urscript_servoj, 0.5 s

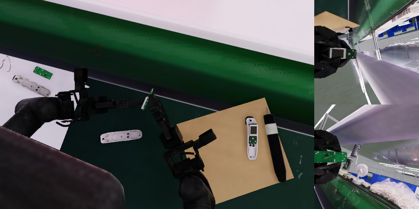R joints 13 -18 27 -81 -74 11 50, 326 5 181, 61 78 18, 31 -2 -95, 28. L joints 15 15 -4 -84 56 39 -59, 299 32 169, 46 -88 12, -26 0 97, 23. Camera 175 -85 945, 18 8 -98, 42 -91 0
servoj([0.2271, -0.3172, 0.4627, -1.4095, -1.2958, 0.1864, 0.8701]) # right
rq_move(181) # right
servoj([0.2688, 0.2544, -0.0783, -1.4672, 0.9762, 0.6751, -1.0332]) # left
rq_move(192) # left

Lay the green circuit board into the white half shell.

servoj([0.2297, -0.3191, 0.4606, -1.4121, -1.2952, 0.1858, 0.8664]) # right
rq_move(254) # right
servoj([0.2726, 0.2489, -0.0793, -1.4711, 0.9819, 0.6776, -1.0321]) # left
rq_move(147) # left
